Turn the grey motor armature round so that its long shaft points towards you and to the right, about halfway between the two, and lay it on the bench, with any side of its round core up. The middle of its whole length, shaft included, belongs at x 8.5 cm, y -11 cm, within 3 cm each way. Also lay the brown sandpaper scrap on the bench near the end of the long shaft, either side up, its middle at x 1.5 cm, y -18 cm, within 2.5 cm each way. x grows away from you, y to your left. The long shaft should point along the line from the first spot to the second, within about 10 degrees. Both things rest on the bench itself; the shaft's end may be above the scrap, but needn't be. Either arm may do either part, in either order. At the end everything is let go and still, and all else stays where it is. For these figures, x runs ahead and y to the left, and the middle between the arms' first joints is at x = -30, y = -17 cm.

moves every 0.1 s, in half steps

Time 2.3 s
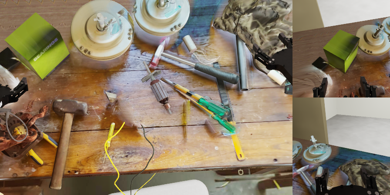C571 R578703358460525588591501541070e609724228 L413703331508556582599502489071e393690201

L507510505498502500480
L514520512498502500480
L531544527494506501488
L545564537490508501500e473442547
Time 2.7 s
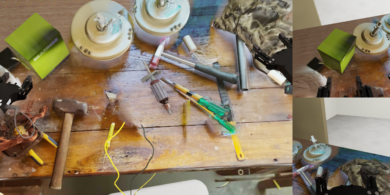C571 R578703358460525588591501541070e609724228 L418709335511558581599501486052e391687206

L568576534483522504500e483472566
L583578528477536509500
L597556516475546509500
L600536504477550509500
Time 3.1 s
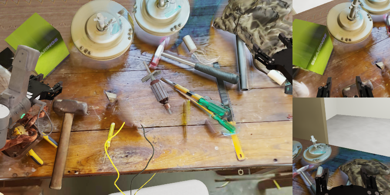C571 R578703358460525588591501541070e609724228 L435725338527572563591502459052e391687221

L591528497478552513500
L592530493476552515500e505470590
L590530495477552517500
L587530496481552520500
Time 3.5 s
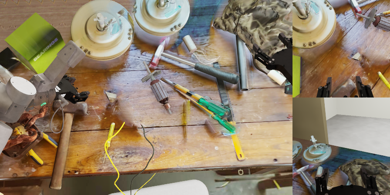C571 R578703358460525588591501541070e609724228 L454732335538585537569501427052e393683239

L573540498483546518500
L561550501484542514500
L534556503486530510500
L518556505489518507500
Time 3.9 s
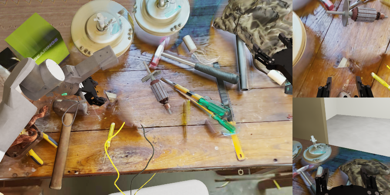C571 R578703358460525588591501541070e609724228 L465741335538591519548498412052e398679253

L506540503492510503500
L504526501494508501500
L499510504
L500504502
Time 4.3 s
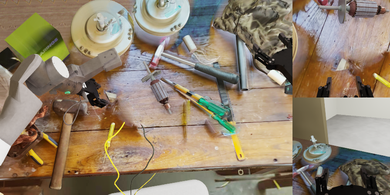C571 R578703358460525588591501541070e609724228 L466747335537592512543494410052e401680256

hold
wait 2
L504508503499500504500
L508516503497500508500
L512524504495500509500
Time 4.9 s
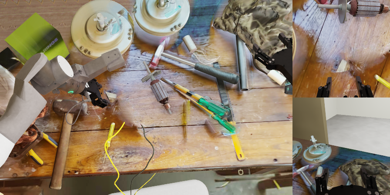C571 R578703358460525588591501541070e609724228 L467749336534593511543495410052e402680258

L512526504495500509500
L510524501495500509500
L506518503497500508500
L506514503497500508500
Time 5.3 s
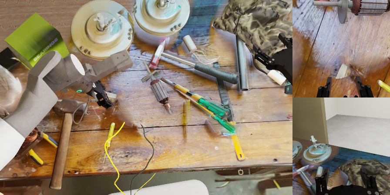C571 R578703358460525588591501541070e609724228 L468754336528596508543495410052e406680263

L504510503
L504510501497500504500
L502512502497500506500
L506514501497500506500e512488516
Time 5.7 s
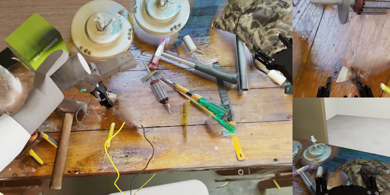C571 R578703358460525588591501541070e609724228 L470756336525597506544495410052e408680265

L504510501e508488513
L498504502
hold
hold
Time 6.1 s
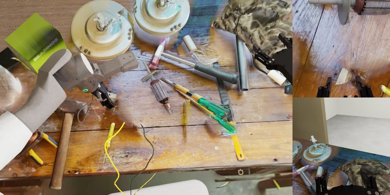C571 R578703358460525588591501541070e609724228 L470757337524597506544495410052e409679266

hold
L500504500500500500460
L500508500500500500460
L500508498498500500461
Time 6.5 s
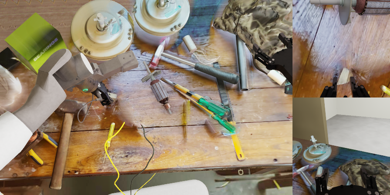C571 R578703358460525588591501541070e609724228 L470757337524597506544495410027e409679266

L500506498498500502473
L501506496500500502473
L499506496500500500473
L499508496
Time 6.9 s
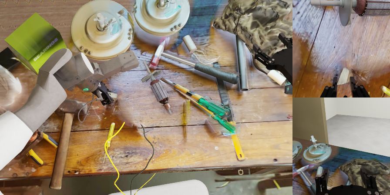C571 R578703358460525588591501541070e609724228 L470757337524597507544495410027e409679266

L499508496
L499508496
L499508496
L499508496
L499506496
L499494496498504502490
L499480496498508502490
L508452489500520500476
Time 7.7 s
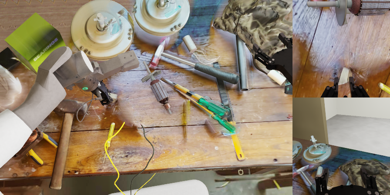C571 R578703358460525588591501541070e609724228 L470754336524597504539494408023e409676267

L516428484502530500478
L550442459502544500478
L578472432502554500478
L593492416500556500490e519466521
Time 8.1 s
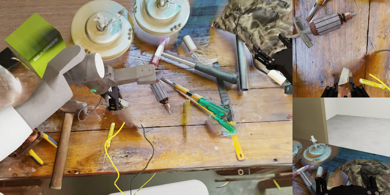C571 R578703358460525588591501541070e609724228 L480745328525597498512495401023e409670269

L590494418500552500490e527464526
L577494428502546502490
L572496432500544502490
L563504442500540500490
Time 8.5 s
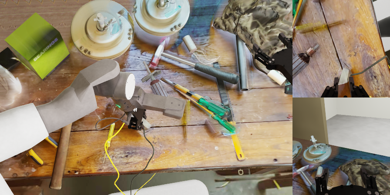C571 R578703358460525588591501541070e609724228 L498745312523597489475495403023e416664275

L555512451500536500490
L533530468500528500490e529486520
L517544480500524500490e526488516
L499544496500516502490
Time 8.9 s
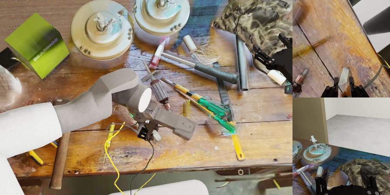C571 R578703358460525588591501541070e609724228 L505751306521597485456495410022e421663278

L498536498500510502490
L498526500500506500490
L500516498
L500508500e507488505
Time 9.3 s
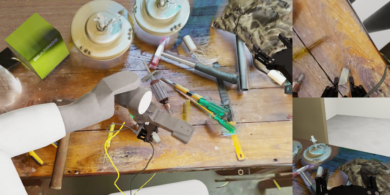C571 R578703358460525588591501541070e609724228 L504755306520597484453495412022e422665279

Le507486505
hold
hold
hold
hold
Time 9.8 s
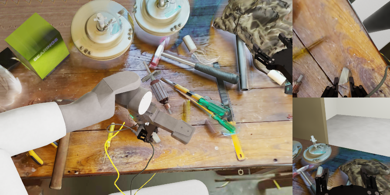C571 R578703358460525588591501541070e609724228 L504755306520597484452495412022e423663279

L500500500500502500536
L500500500500502500536
L500500500500500502530
L500500500500500502511
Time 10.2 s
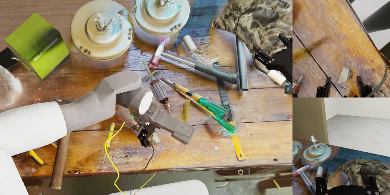C571 R578703358460525588591501541070e609724228 L505755306519597484452495412056e423663280

hold
hold
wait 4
L498486500
L498474500502504500500
